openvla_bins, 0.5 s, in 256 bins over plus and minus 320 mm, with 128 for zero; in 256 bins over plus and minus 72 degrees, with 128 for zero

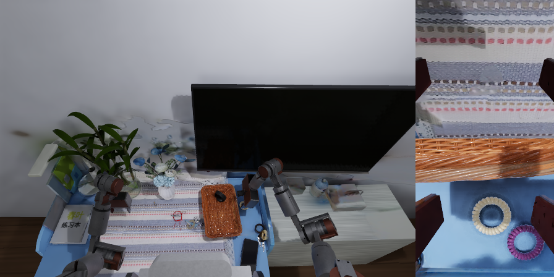R 191 343 1220, -23 65 72, 0 -74 67, 66. L -467 385 1187, 1 68 74, 100 -1 0, 84. Camera 1222, -1 -67 -75

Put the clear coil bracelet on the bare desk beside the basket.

81 133 108 128 131 128 198 128 128 128 128 128 128 255
